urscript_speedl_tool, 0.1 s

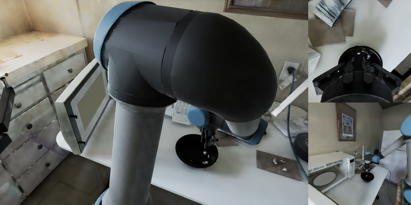R 224 645 576, 0 100 0, 20 0 -98, 27. Camera 728, 0 60 80, 100 -1 0

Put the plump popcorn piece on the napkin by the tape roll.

speedl(in_tool([0.000, 0.000, 0.000, 0.00, -0.02, -0.13]), a=5)
rq_move(172)
